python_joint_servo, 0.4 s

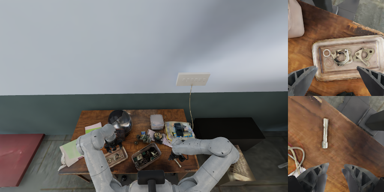R joints -140 46 108 -124 -55 -37 18, 303 -225 115, 1 -1 -100, -57 82 -1, 28. L joints 139 69 -90 -96 -9 -43 -19, 357 273 140, -21 -8 -98, -35 94 0, 70. Camera -71 31 1301, 68 -1 -74, -2 -100 0
right.servo_j([-2.452, 0.798, 1.879, -2.169, -0.962, -0.643, 0.323])
right.gripper.move(0.028)
left.servo_j([2.429, 1.212, -1.574, -1.668, -0.164, -0.759, -0.333])
left.gripper.move(0.070)

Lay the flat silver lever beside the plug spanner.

right.servo_j([-2.498, 0.898, 1.975, -2.151, -0.841, -0.626, 0.379])
right.gripper.move(0.029)
left.gripper.move(0.069)
